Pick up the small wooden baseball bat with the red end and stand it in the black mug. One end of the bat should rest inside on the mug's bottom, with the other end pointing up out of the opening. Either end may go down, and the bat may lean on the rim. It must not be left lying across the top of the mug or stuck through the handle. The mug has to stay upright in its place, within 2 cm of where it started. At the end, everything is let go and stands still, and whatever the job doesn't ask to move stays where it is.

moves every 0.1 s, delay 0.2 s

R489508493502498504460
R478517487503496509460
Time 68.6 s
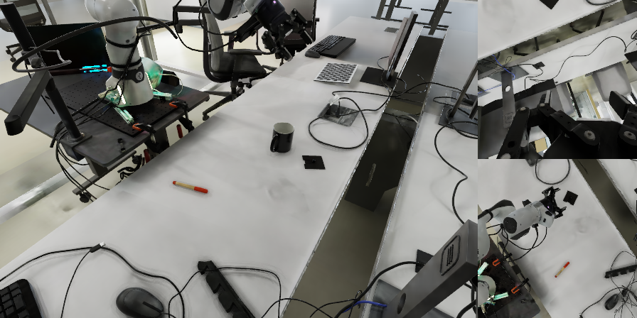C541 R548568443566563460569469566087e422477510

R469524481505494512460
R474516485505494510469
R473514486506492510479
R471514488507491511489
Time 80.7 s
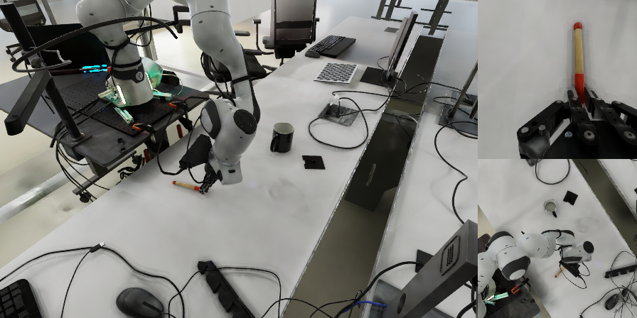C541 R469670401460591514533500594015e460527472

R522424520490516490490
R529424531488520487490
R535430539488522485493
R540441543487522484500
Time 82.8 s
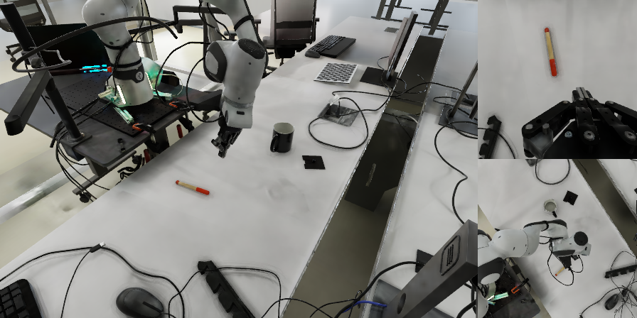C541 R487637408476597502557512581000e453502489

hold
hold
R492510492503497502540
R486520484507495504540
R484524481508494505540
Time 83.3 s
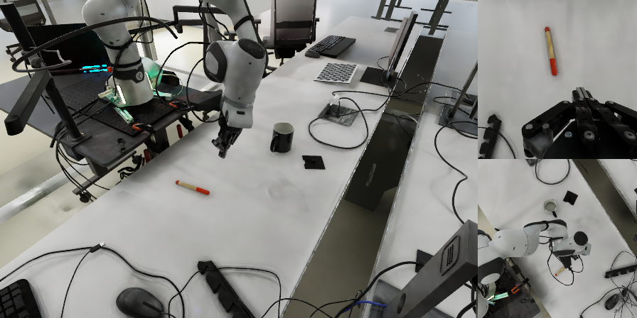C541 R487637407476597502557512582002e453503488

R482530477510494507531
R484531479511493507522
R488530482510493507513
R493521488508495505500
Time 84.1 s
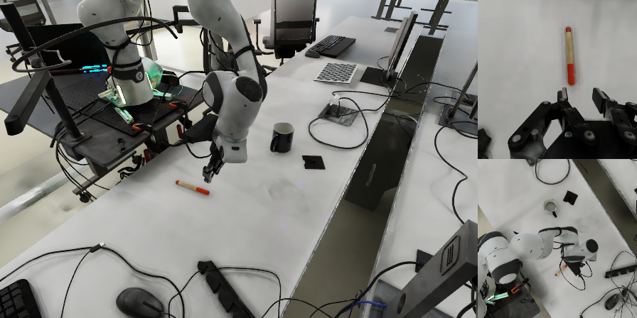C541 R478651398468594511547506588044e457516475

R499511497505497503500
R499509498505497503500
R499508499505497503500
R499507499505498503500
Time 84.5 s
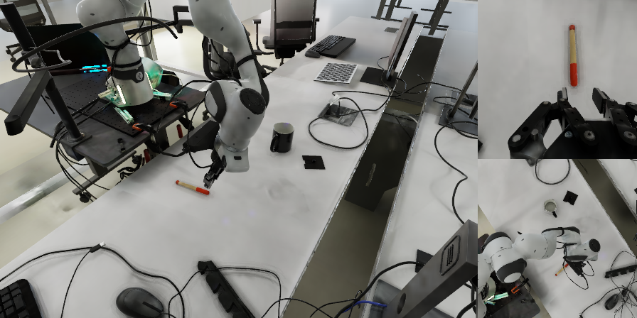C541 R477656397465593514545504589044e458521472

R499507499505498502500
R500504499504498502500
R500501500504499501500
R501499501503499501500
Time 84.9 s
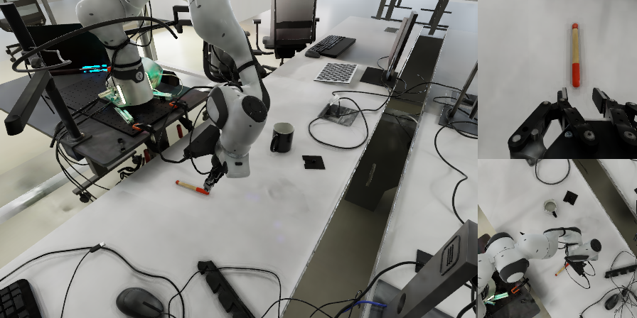C541 R477659396463592515543502590044e459524470

R501497502503499501500
R501497503503500501500
R501497503503500501500
R501498502
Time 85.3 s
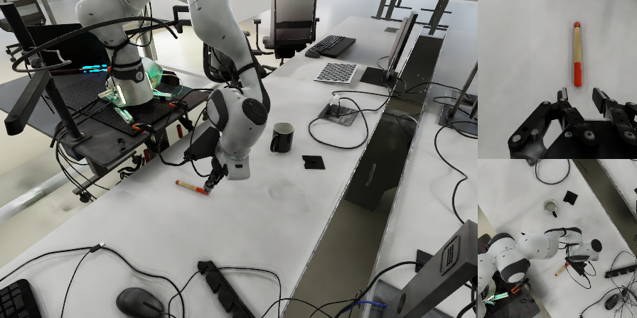C541 R477659395463591516542502591044e459525470

hold
hold
hold
hold
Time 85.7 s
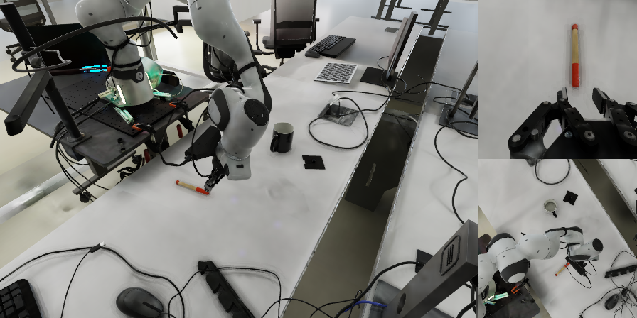C541 R477658396462591518542500591044e459525469

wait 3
R492504505
R483508510500499500500
R481515511
R483520510
R488521508
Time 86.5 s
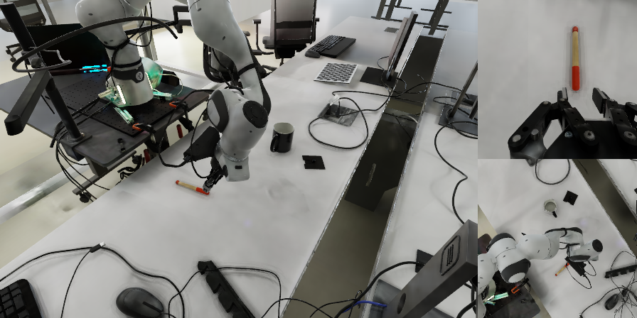C541 R475660397461590519542499591044e459526469

R494516505
R497514503
R499512502498500498500
R500512501
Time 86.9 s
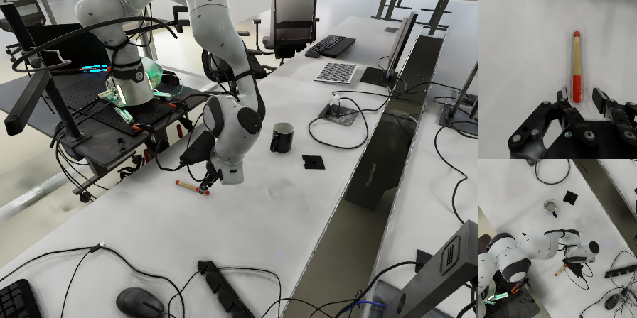C541 R471665399459589519541499591044e459527469

R501512501
R501512500
R501513499499501498500
R502512499499501497500
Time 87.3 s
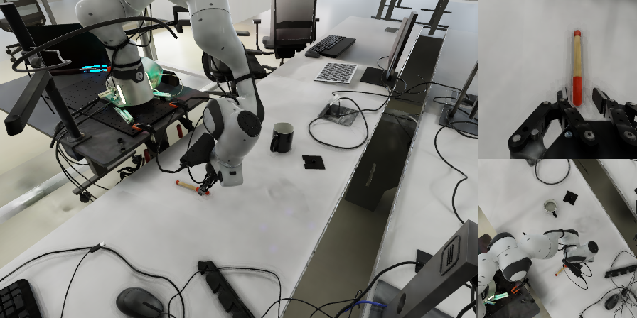C541 R470667400459589518540500591044e460529469

R503511498498501497500
R504508497498501497500
R504506497498501497500
R504504497498501497500
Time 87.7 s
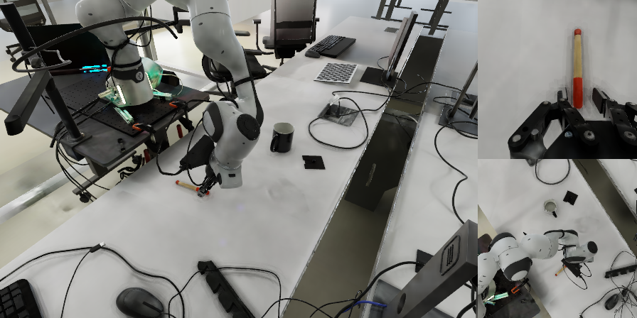C541 R469670400459589519540500591044e460530469

R504504497498501497500
R504504497498501497500
R502503499
R501502500
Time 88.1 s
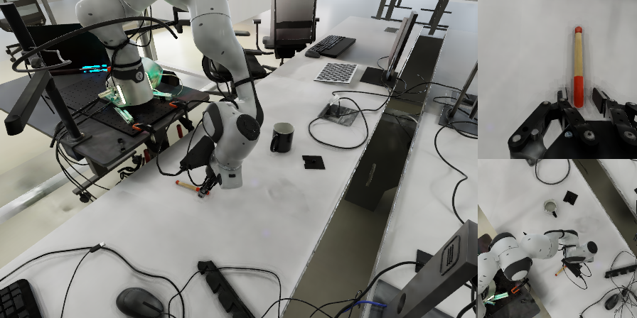C541 R470670400460590518541500591044e460530469

hold
hold
R499500502
R499500502500500500460
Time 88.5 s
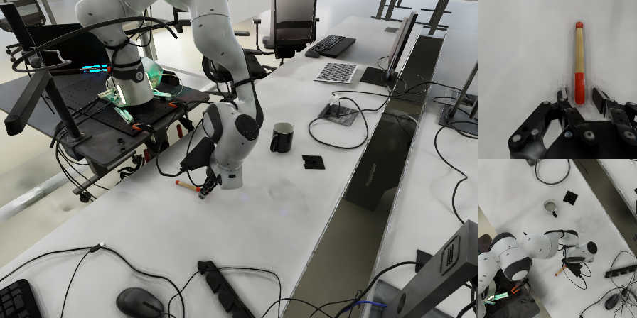C541 R471671399461590517541500591044e460531469

R499500502500500500460
R498500501500500500460
R497501502500500500469
R497502502500500501479
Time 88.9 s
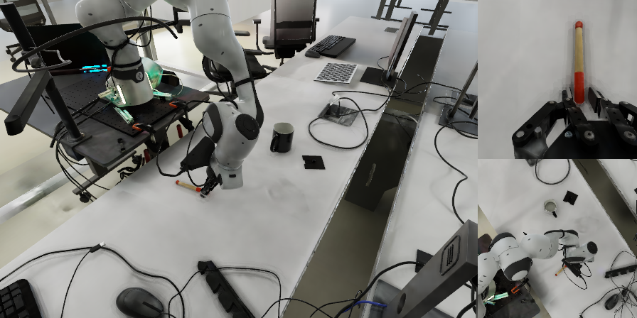C541 R471670399461591518541500591026e460530469

R497502502500500501485
R497502502500500501485
R497502502500500501485
R497502502
R497502502
R497502502
R497502502
R497502502
R497502502
R497502502
R497502502
R497502502
R497502502
R497502502
R497502502
R500479503498503499490
R503455505496505498490
R511435511492511495490
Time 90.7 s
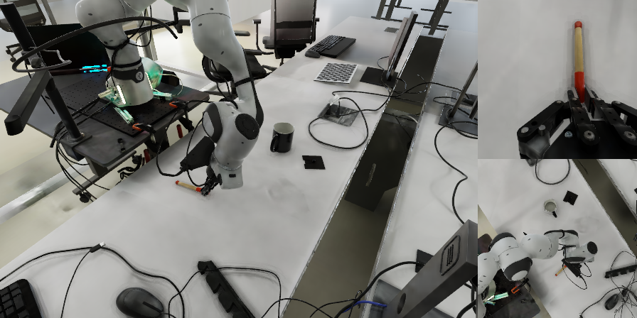C541 R471670399462591517541500591015e460529469

R521419518488516492490
R518435520491514493490
R522438528490515492490
R525442531489518491490
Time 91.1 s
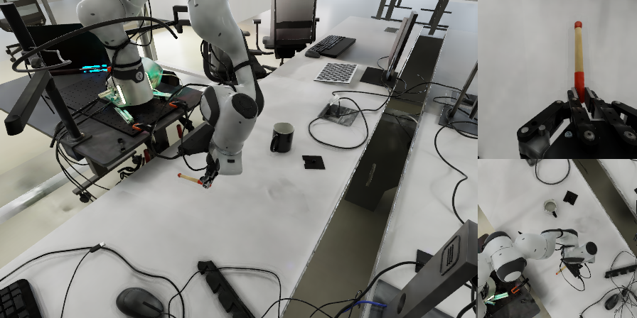C541 R475657399468594513548505587015e458519474

R533442535487520490490
R541441540486522490490
R541449540487520490490
R537457538489518491490
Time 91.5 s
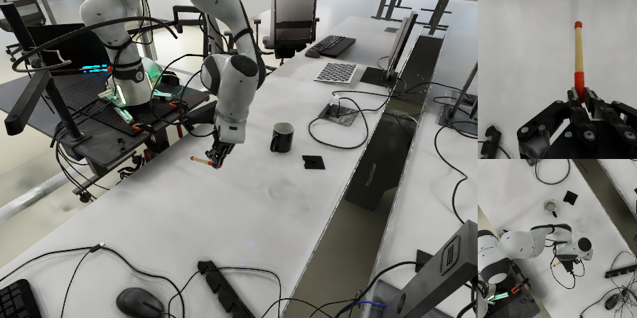C541 R484642405478597505562510578015e454506485

R533465534490517492490
R520475523493513494490
R521478521493512494490
R525478522493513494490
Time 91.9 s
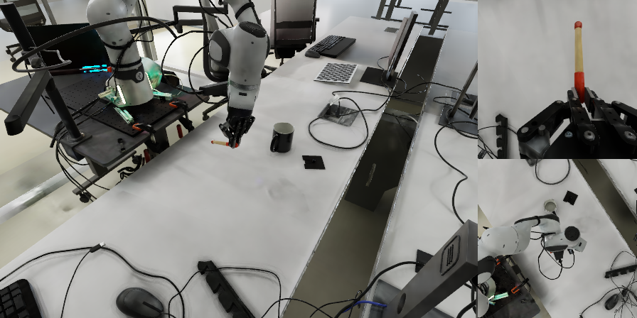C541 R497630415487599495574513566015e450497497

R531476525492514493490
R526480522494511495490
R528481524493512495490
R529482524492513494490
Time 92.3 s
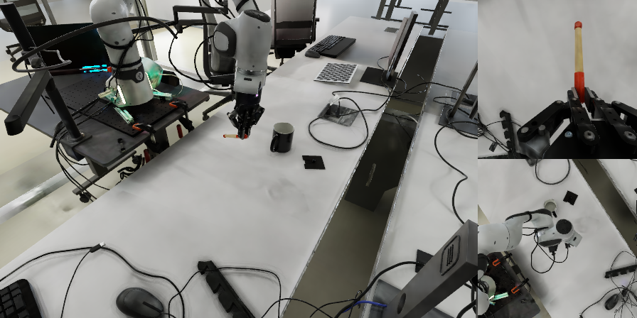C541 R505626420493599488582513556015e448495503

R534482525491514493490
R526485520493511495490
R528488520492511495490
R530489518491512495490
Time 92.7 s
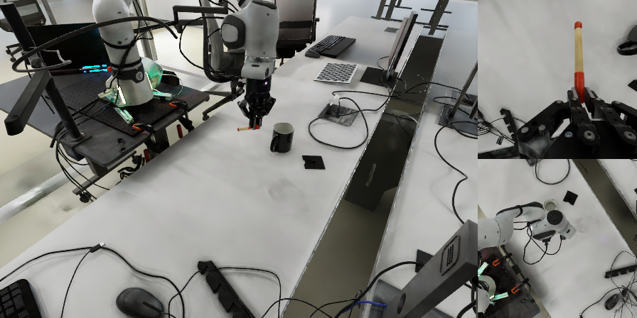C541 R515622428498598482588511546015e447494510

R535490520489514495490
R529492516491511496490
R534492516490511496490
R537493516490512495490
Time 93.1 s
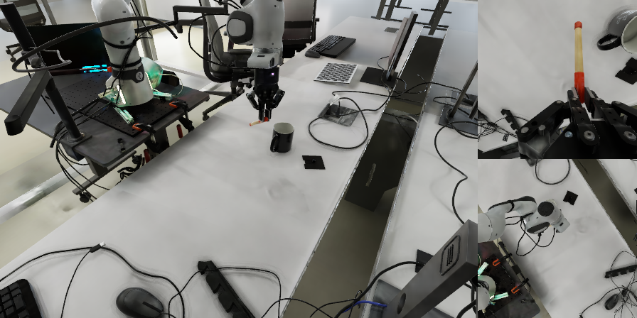C541 R523620435501597475593508536015e447496517

R541492517489513495490
R536493514490511496490
R533495513491510496490
R529496510492509497490
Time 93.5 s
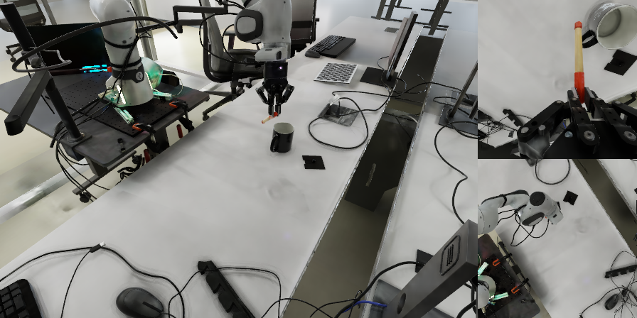C541 R532619441504595468597505525015e449500525

R526495509493508497490
R524494508493507498490
R521494508494507498490
R518494508495506499490
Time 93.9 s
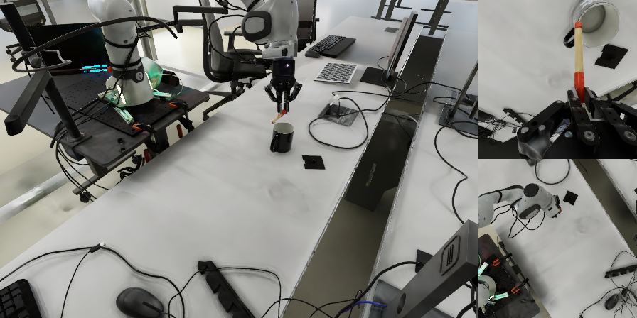C541 R539619445505592461598502518015e451505531

R515494507496506499490
R514494507497505500490
R513494507497505500490
R513494508498505500490
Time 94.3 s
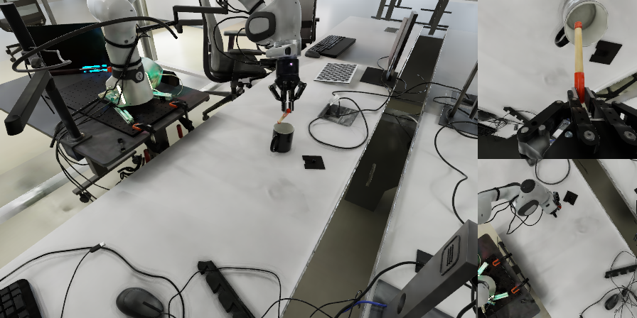C541 R543619446506590457599500515015e453509534

R510494508498504500490
R508494507499504501490
R506494505499503501490
R505494504499503502490
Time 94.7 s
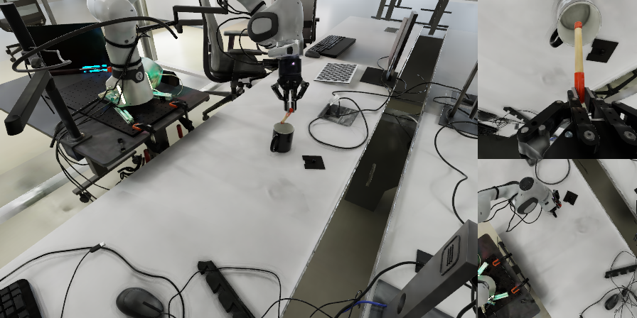C541 R545620447506589455599499512015e453511535

R504493504499503502490
R504493505499503502490
R504494505
R502497503
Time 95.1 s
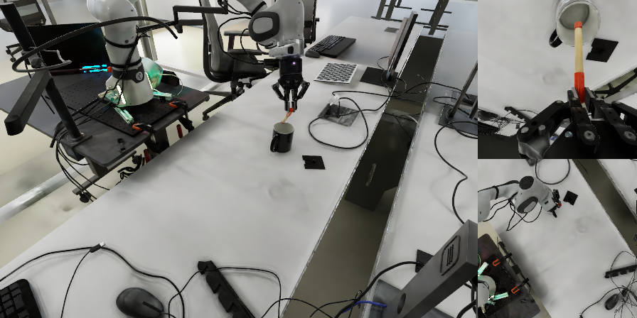C541 R546619447505589455599500511015e454512536

hold
R499501498
R499501498
hold
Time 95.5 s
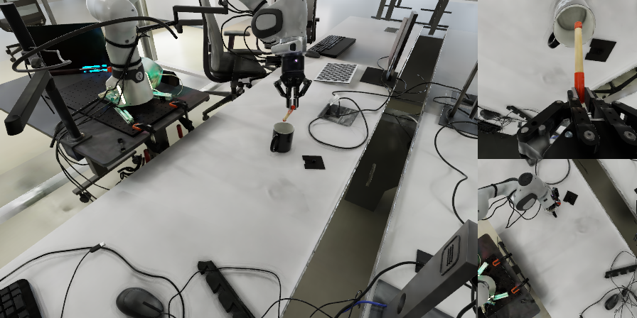C541 R547618449504589454600501510015e454513537

hold
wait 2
R499512503495499499490
R498524505490499498490
R498535508484499498490
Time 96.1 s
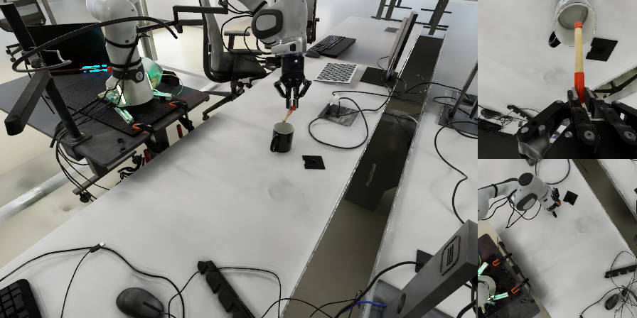C541 R546618448503589454600501509015e454514538

R497542510480499497490
R498532505483498498490
R499528503483498498490
R500522500485498497490
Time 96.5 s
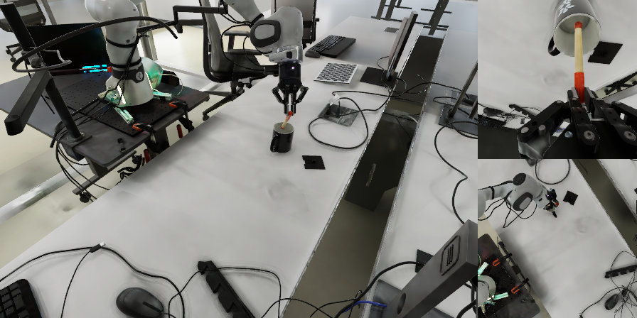C541 R546627452503583445600501508015e454522544

R501518499486498497490
R503510498489498497490
R504508498491498498490
R505506498494497498490
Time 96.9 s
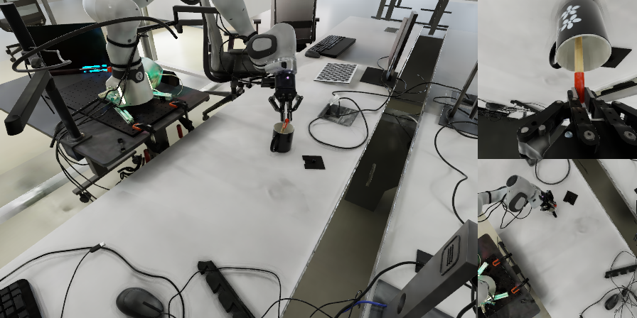C541 R544636454504576435600502508015e454534552

R505506499495497498490
R504506499496498498490
R504507501497498498490
R503507502497498498490
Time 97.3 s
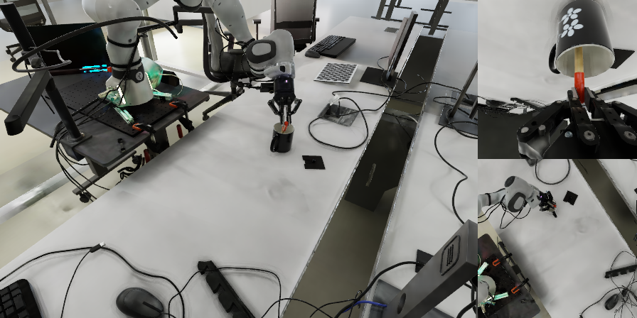C541 R544639454504573431600502508015e453539554

R503507502498497499490
R503508503498497499490
R503506502499498499490
R503504501
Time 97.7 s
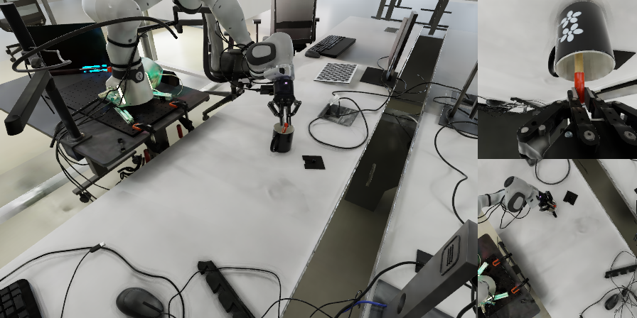C541 R544641455504571430600502508015e453542555

R503503501
R503503501
R503503501
R503503501
R502503500
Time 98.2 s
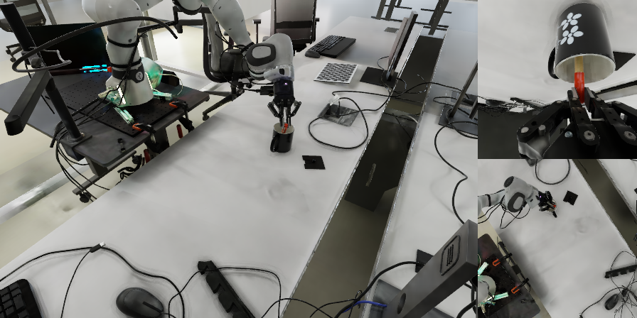C541 R545641455505571430600502508015e453542555

R500503500
R499503500
R499503500
R498503500
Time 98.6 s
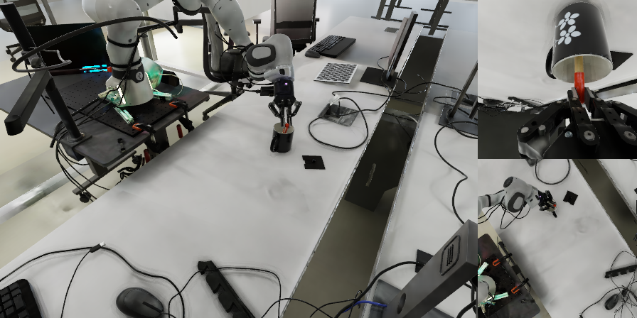C541 R546641455506570429600501509015e453543555

R498502500500500499529
R498502500500500500529
R498502500501500500528
R498499498500500500519
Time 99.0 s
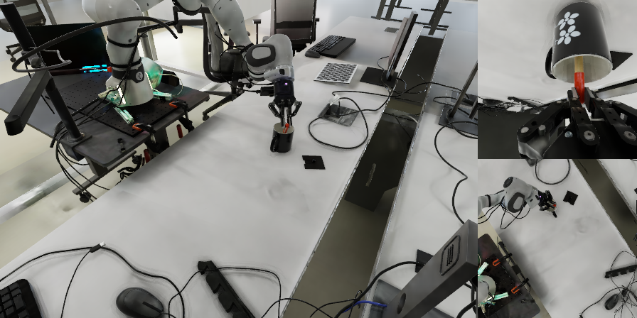C541 R546642455506570429600501510020e453543555

R500496497500500500510
R500495497
R500495498
R500495499
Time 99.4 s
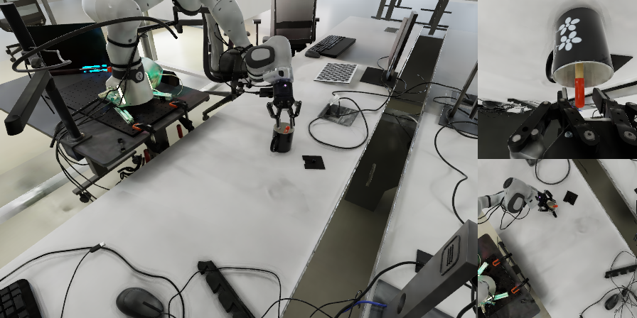C541 R545643456507570429600500510044e453543555

R500496500
R499498501
R499499502
R499499502
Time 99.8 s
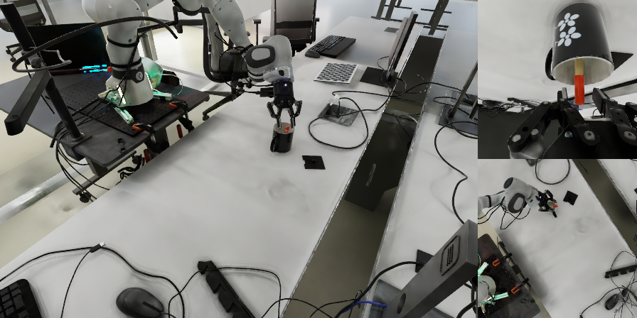C541 R545642455507570429600500509044e453543555

R499499502
R497482515
R496464529
R494446537
R490437541
R488454530502501502500
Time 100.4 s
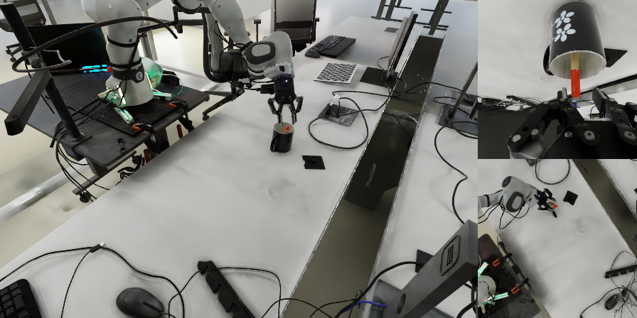C541 R547637458508569428599499511044e451541557

R488475517502501502500
R489493505502501503500
R492500498
R495501498
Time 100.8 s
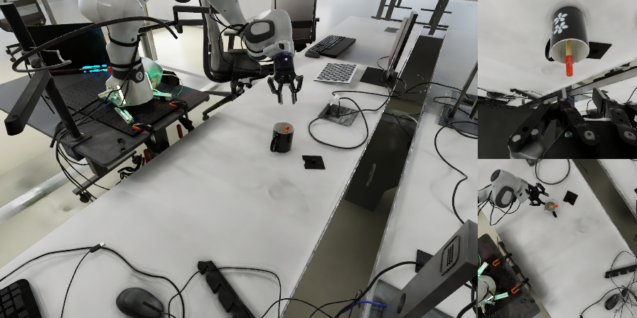C541 R546623467509570429599498511044e444532562

R498501500
hold
hold
R502500502
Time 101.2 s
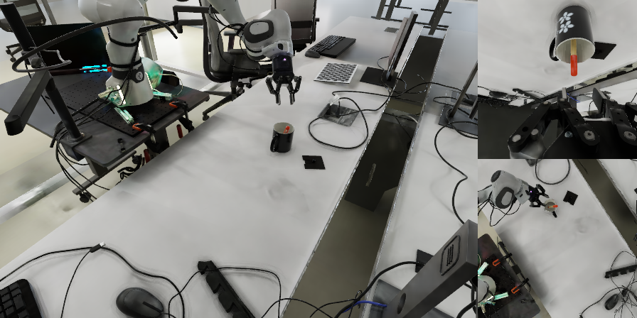C541 R544623466507570429599500510044e443531562

R502500502
R502499502
hold
hold
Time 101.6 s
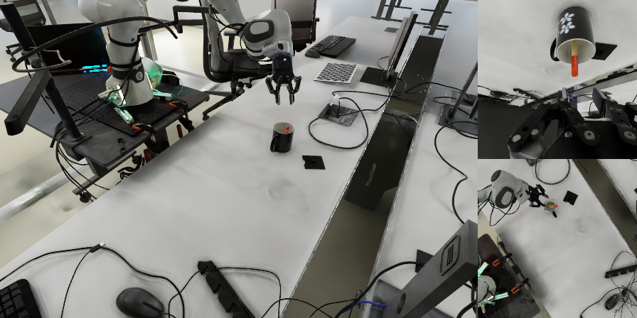C541 R544623467506571429599501510044e443531562

hold
hold
hold
hold
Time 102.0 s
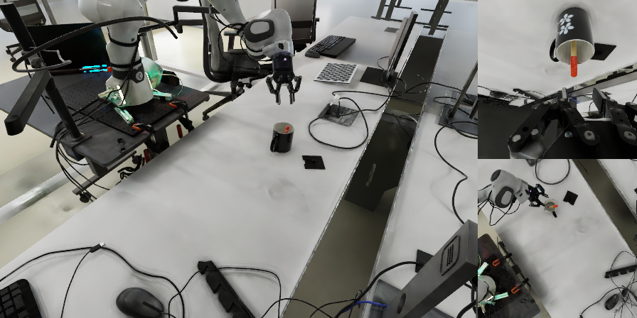C541 R544623467507571430599501510044e443531562

hold
hold
hold
hold
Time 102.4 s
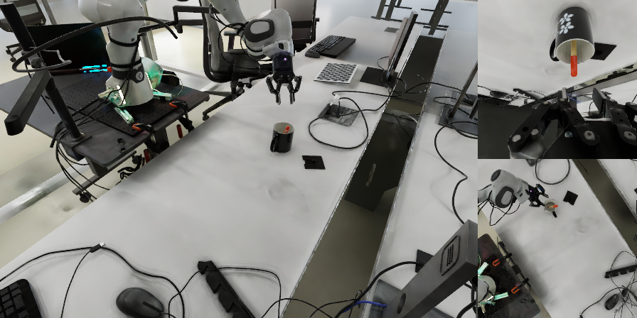C541 R544623467506571430599501510044e443531562

hold
hold
hold
hold
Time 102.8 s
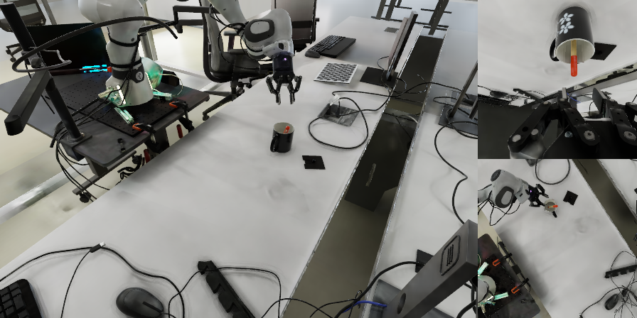C541 R544623467506571430599501510044e444531562

hold
hold
hold
hold
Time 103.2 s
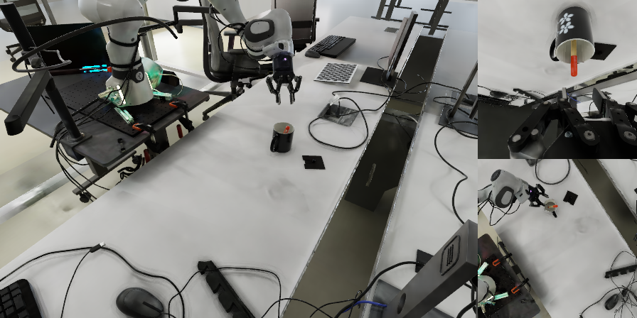C541 R544623467506571430599501510044e444531562

done
